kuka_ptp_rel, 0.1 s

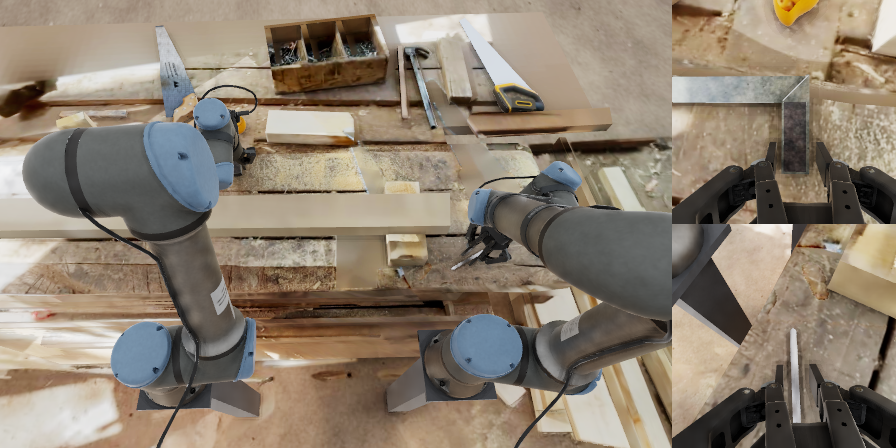R joints -100 -92 -139 -59 113 -133, 264 -401 19, -23 44 -87, 88 47 1, 27. L joints -86 -111 -121 -24 91 -5, 568 239 23, 26 4 -97, 16 -99 0, 40. Camera -159 -24 989, 48 -2 -88, -3 -100 1

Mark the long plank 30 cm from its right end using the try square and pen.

R: PTP_REL {A1 0.04, A2 0.06, A3 0.02, A4 -0.06, A5 0.01, A6 0.04}
R: GRIP(26.5)
L: GRIP(39.2)
